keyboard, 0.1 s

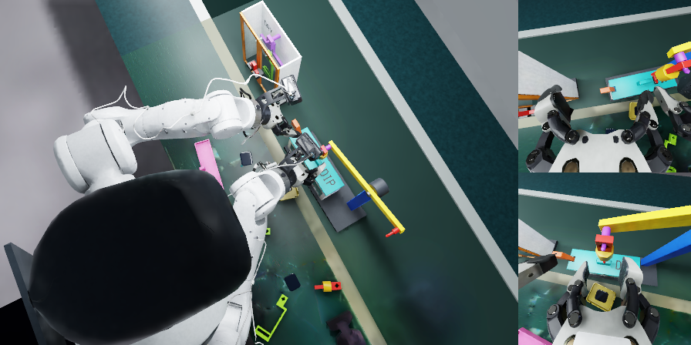R 153 1027 285, 69 50 53, 61 0 -79, 56. L 97 1007 411, 76 60 26, 32 0 -95, 120. Camera 1213, 0 97 23, 100 0 0

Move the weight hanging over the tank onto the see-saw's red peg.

R> d3 w1 x1
